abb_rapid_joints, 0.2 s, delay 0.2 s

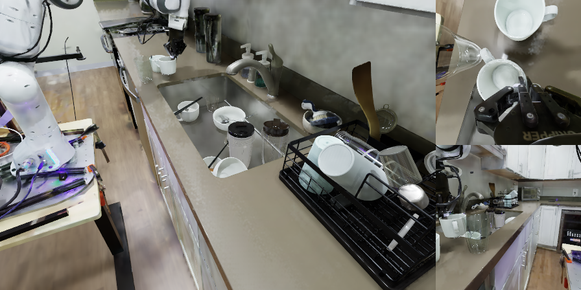R joints 14 26 6 -85 6 103 88, 602 250 85, -19 11 -98, 92 37 -14, 8. Camera 298 -952 499, 33 71 -62, 91 -42 0
MoveAbsJ [14.4,26.5,5.9,-85.1,6.5,103.4,87.8], vmax, fine, tool0;
g_MoveTo 7.9;

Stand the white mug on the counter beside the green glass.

MoveAbsJ [14.8,25.4,6.1,-88.6,7.3,106.5,89.2], vmax, fine, tool0;
g_MoveTo 0.2;
